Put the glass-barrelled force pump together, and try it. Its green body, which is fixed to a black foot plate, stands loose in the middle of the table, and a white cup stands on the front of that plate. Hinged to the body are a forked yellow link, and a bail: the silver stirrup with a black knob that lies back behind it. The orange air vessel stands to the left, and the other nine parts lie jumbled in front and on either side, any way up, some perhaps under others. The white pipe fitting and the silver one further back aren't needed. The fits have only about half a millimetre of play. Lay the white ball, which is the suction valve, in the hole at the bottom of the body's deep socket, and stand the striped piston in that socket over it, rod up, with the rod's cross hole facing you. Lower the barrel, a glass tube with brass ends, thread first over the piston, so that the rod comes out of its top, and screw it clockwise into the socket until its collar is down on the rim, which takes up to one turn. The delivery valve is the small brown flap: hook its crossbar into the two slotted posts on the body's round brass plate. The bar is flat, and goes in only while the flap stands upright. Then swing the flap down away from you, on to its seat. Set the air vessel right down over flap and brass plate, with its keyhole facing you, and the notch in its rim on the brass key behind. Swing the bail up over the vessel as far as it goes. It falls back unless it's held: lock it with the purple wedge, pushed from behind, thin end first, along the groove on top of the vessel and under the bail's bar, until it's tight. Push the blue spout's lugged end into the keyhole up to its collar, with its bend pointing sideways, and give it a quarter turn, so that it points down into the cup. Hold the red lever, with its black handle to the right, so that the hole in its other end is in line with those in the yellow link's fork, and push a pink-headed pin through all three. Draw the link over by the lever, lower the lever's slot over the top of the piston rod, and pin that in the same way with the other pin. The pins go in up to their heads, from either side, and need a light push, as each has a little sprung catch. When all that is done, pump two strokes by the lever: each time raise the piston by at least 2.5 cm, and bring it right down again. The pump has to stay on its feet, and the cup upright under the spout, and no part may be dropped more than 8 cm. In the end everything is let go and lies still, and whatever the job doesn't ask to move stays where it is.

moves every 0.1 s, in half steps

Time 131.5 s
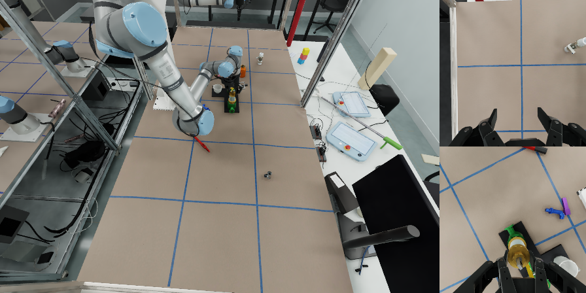C556 R520720510501600501414500551053 L540691738500600504493504400087

R500502500500500500518
R500500500500500500513
R501500498
hold
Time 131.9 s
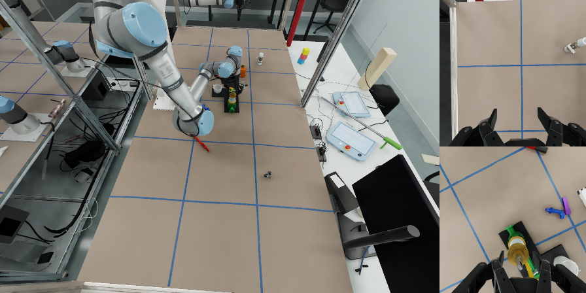C556 R520721510501600501414500551069 L540691738500600504493504400087

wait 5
R500502500
R500504500
R500506500499500502500
R500508500
R499508502
R501504503
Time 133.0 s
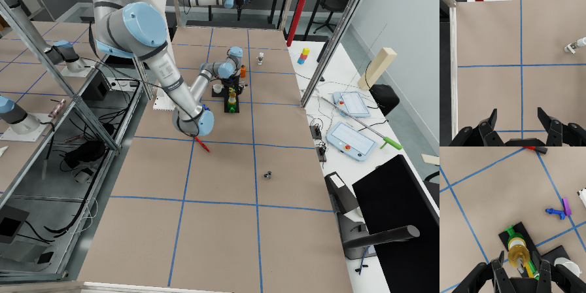C556 R520722509500600501414500551069 L540691738500600504493504400087

R501502504
R501500504
R501498504
R501498504
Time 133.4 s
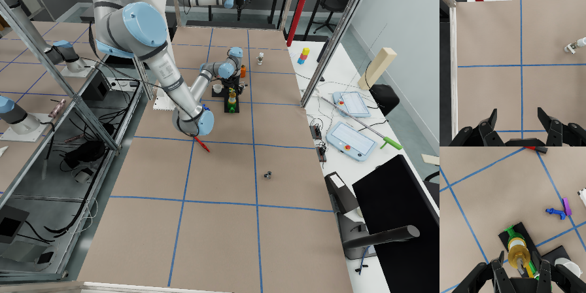C556 R520722510500600501414500551069 L540691738500600504493504400087

R501498504
hold
hold
hold
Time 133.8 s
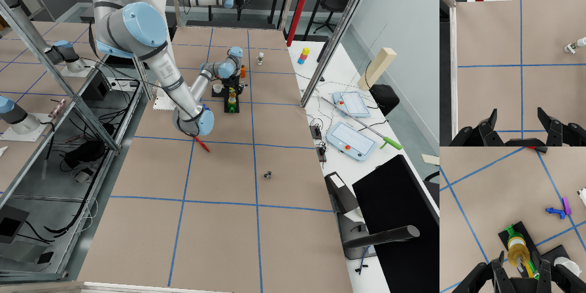C556 R520722510500600501414500551069 L540691738500600504493504400087

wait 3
R500504500
R500504500
hold
R498502499497476501500
R498502499497452501500
R498502499498408499500
R498500499500372500500
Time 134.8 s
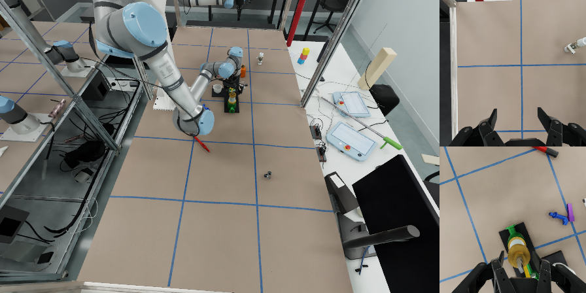C556 R520722510500600500406500534069 L540691738500600504493504400087

R500500500500344500500
R500500500500328500500
R498500499500320500500
R499500497500314500500
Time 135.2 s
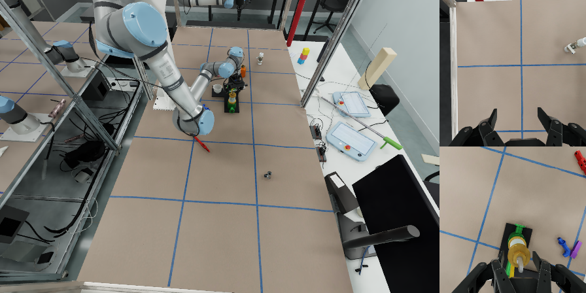C556 R520722511500600500405500470069 L540691738500600504493504400087

R499500497501310498500
R501500496501306498500
R501500496501300498500
R501500496501296498500
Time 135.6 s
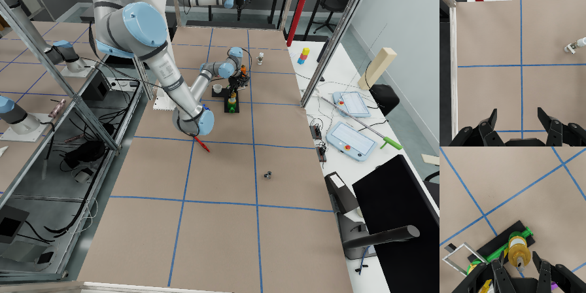C556 R520722511499600500440500420069 L540691738500600504493504400087

R501498496501292498500
R502498494501288498500
R502500494501282498500
R504500495501278498500
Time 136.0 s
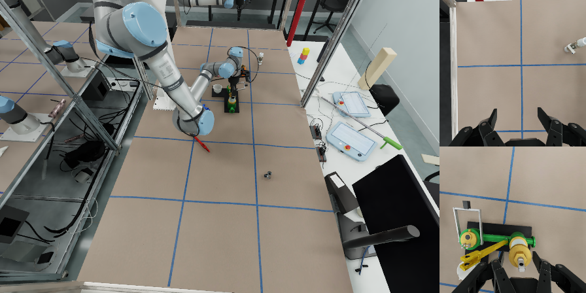C556 R520722511500600501515501401069 L540691738500600504493504400087

R504500495501290498500
R504500495499302497500
R501500496500322500500
R503500497500342500500
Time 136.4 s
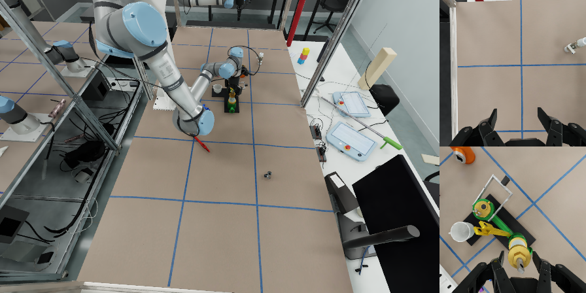C556 R520723510500600500575501434069 L540691738500600504493504400087

R503498499500382500460
R503498499500422500460
R503498499500456500460
R503498499500478500490
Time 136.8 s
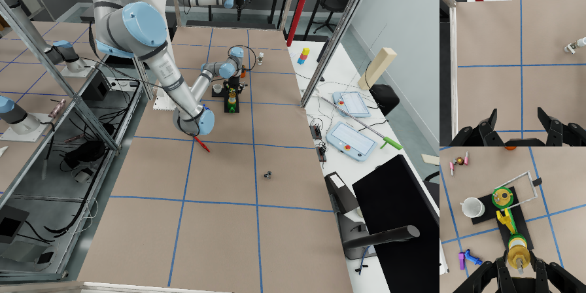C556 R520723510499600500595501468053 L540691738500600504493504400087

R503498499500490500460
R503498499500496500460
R501498498500498500460
R501498498501500498460
